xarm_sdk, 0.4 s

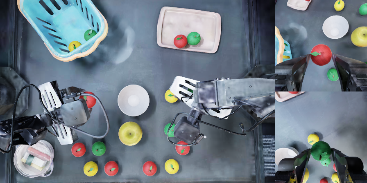R -14 -163 140, 1 2 -100, -48 -88 -2, 46. L -22 133 159, 32 -49 -81, -93 -30 -18, 46. Camera -34 -9 719, 7 0 -100, -1 -100 0
right.set_servo_cartesian([-13.7, -162.7, 140.3, -178.9, 0.2, -28.4])
right.set_gripper_position(633)
left.set_servo_cartesian([-21.8, 133.0, 159.5, -167.2, -33.8, -79.2])
left.set_gripper_position(633)

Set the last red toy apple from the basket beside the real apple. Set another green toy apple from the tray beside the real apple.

right.set_servo_cartesian([-64.8, -158.3, 75.4, -179.8, 0.0, -10.5])
right.set_gripper_position(404)
left.set_servo_cartesian([-64.8, 121.7, 74.5, -166.7, -33.9, -87.3])
left.set_gripper_position(406)
